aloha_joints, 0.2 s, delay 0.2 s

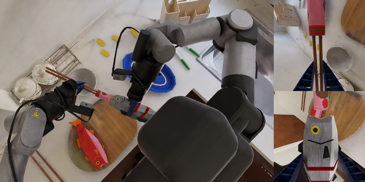R joints -53 -69 40 -125 -112 68 -50, 231 -36 408, -23 65 -72, 27 -67 -69, 77. L joints -86 68 -80 -95 -50 -42 45, 438 42 395, 10 -69 -71, -25 68 -69, 17. Camera 141 30 1240, 15 -15 -98, -70 -71 0
[-1.501, 1.180, -1.405, -1.665, -0.868, -0.731, 0.785, 0.17, -0.926, -1.205, 0.693, -2.183, -1.953, 1.186, -0.875, 0.76]

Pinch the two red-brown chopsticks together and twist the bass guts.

[-1.495, 1.166, -1.392, -1.630, -0.851, -0.749, 0.808, 0.10, -0.913, -1.215, 0.690, -2.196, -1.955, 1.177, -0.873, 0.36]
